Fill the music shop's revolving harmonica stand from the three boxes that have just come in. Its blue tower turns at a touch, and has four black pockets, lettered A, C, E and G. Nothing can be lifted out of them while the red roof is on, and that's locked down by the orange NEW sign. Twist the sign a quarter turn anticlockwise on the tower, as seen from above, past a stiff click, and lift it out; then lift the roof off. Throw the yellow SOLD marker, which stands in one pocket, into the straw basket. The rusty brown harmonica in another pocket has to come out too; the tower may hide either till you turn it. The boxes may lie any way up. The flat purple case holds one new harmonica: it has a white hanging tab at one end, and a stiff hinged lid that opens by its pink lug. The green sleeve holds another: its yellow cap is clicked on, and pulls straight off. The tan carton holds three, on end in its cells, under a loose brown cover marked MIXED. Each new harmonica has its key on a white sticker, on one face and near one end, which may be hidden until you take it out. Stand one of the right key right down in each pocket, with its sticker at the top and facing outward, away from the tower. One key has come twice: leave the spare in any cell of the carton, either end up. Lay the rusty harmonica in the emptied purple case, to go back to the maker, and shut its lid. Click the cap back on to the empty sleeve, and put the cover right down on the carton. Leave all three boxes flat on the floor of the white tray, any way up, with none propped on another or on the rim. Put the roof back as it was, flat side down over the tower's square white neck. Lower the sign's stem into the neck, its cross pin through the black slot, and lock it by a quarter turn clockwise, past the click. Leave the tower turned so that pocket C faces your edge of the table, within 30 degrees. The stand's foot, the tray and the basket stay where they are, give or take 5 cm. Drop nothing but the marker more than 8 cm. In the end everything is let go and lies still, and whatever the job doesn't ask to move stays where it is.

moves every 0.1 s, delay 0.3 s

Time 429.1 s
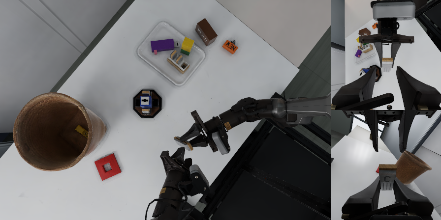C587 R516676228414519453450456575026 L516662222531570564549546426044

R509501506 L481520511496491496460
R503502502 L473529517494488494472
R501502502 L476527514495489495492
R501502502 L476528514495489494500
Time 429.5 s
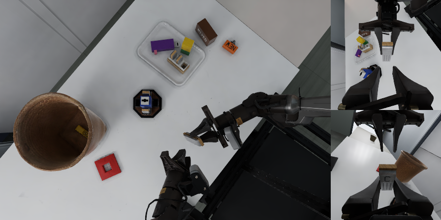C587 R524673232414518453450455574026 L516663222530571564549546426019

R501502502 L475530515494488494500
R501502502 L471534518494486493500
R500502502 L477526515495488494500
R500502502 L476526515496488494500
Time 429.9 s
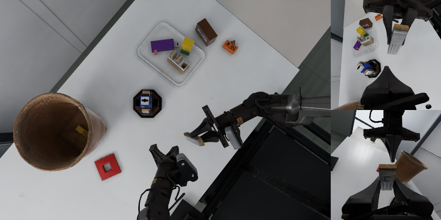C587 R524673232414518453450456574026 L508670226527573563559540429000

R500502502 L474527516495487493500
R500502502 L470530519495486493500
R500502502 L476523515496488495500
R500502502 L476523515496488495500
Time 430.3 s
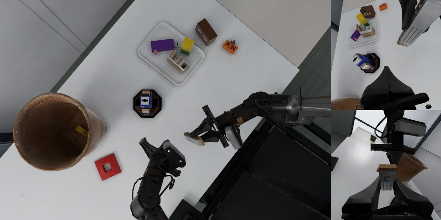C587 R524673232414518453450456574026 L501680231524576561569531434000

R500502502 L473525517496487494500
L469530519495486494500
L476524514496489495500
L476524514496488495500
